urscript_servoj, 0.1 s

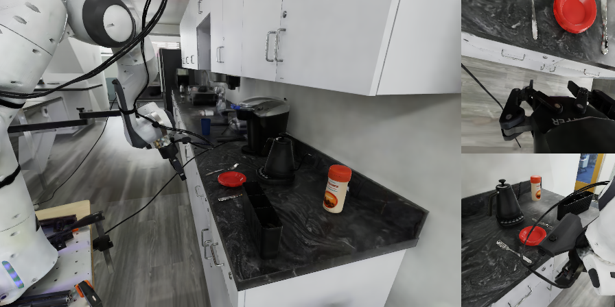R joints 13 35 20 -121 -70 150 -83, 498 301 237, 32 -15 -93, -12 -99 12, 88. Camera 202 -582 710, 49 79 -37, 85 -53 2
servoj([0.2200, 0.6066, 0.3568, -2.1111, -1.2133, 2.6098, -1.4559])
rq_move(0)

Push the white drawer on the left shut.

halt
